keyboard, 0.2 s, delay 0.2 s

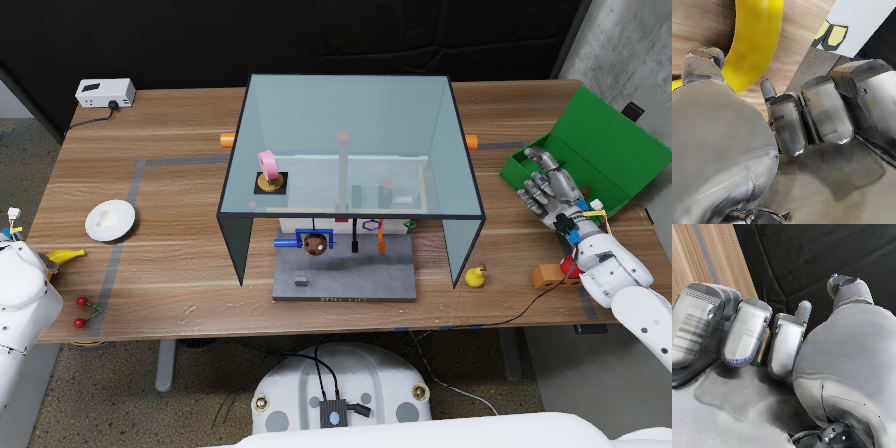R 386 651 551, -70 -32 64, -14 -82 -56, 26, tips -62 -147 229, -59 -180 229, -28 -145 132, -7 -147 129, 13 -153 122. L -633 834 388, -6 99 -15, -94 0 35, 47, tips -71 140 219, -72 198 220, -33 152 123, -12 153 120, 8 160 113. Camera 868, 0 86 51, 100 0 0

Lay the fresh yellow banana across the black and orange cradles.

R> z2 L> f6 s1 z3
